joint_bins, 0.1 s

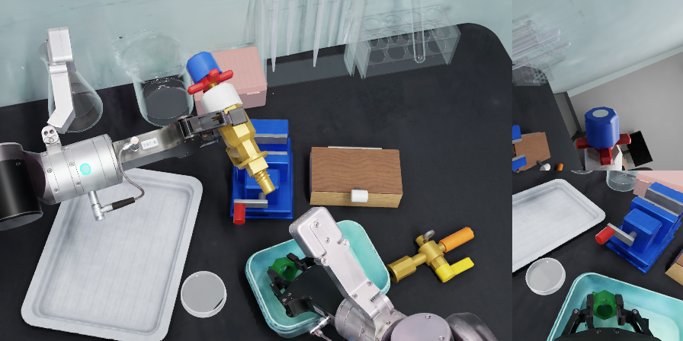R joints -8 8 -19 -109 -3 41 10, 431 -33 56, 71 42 -57, 52 -85 2, 27. L joints -75 35 100 -59 -128 31 -48, 544 21 240, 24 -97 -5, -35 -13 93, 35. Camera 98 59 852, 52 -8 -85, -15 -99 0

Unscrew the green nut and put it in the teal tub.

129 130 126 130 131 126 125 47 128 128 128 128 128 128 128 79
